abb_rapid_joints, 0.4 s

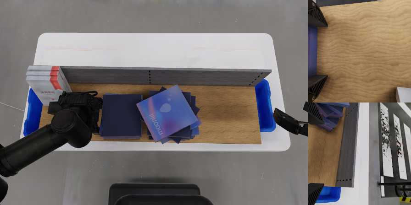R joints 50 -59 -79 -132 -114 69 -10, 357 -363 385, 67 34 -66, 25 -94 -23, 104. L joints -37 53 -59 -119 159 -57 77, 375 223 92, -1 -12 -99, 100 1 -1, 90. Camera 165 3 1002, 30 1 -95, 2 -100 0
T_ROB_R: MoveAbsJ [49.7,-58.9,-79.1,-131.7,-113.6,68.7,-10.4], vmax, fine, tool0;
T_ROB_R: g_MoveTo 104.2;
T_ROB_L: MoveAbsJ [-37.5,53.2,-59.1,-119.4,158.7,-56.6,77.3], vmax, fine, tool0;
T_ROB_L: g_MoveTo 90.1;

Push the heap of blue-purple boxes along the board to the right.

T_ROB_L: MoveAbsJ [-40.4,49.9,-63.1,-119.6,158.3,-60.3,77.2], vmax, fine, tool0;
T_ROB_L: g_MoveTo 89.8;
